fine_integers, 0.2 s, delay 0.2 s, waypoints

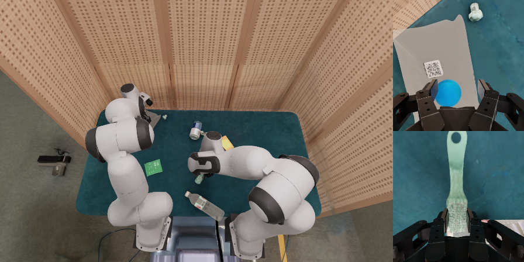R 239 12 104, -26 11 -96, -46 -89 2, 27. L 564 395 113, 6 -5 -100, -55 -84 0, 61. Camera -134 34 1268, 49 2 -87, 7 -100 2
23863,1164,10423,-29728,7250,4414,2705,56369,39545,11338,29850,-8851,1132,6142

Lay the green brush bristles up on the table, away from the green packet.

23307,-4894,11423,-29579,6966,4349,41,58112,37668,10938,29748,-8588,1644,6200
